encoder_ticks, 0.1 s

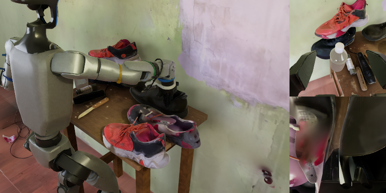R joints -67 -40 53 60 -18 -10 69, 357 -245 79, 10 -3 -99, 98 15 9, 14. L joints 1 27 60 -34 -5 56 -80, 230 269 212, 87 -40 -29, -40 -91 7, 82. Camera -494 -844 785, 64 54 -54, 65 -76 0
1282,1594,2655,2732,1840,1935,2834,14,2063,2357,2731,1661,1993,2684,1134,82

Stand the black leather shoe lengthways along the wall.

1273,1629,2675,2827,1833,1888,2797,0,2063,2357,2731,1661,1993,2684,1134,82
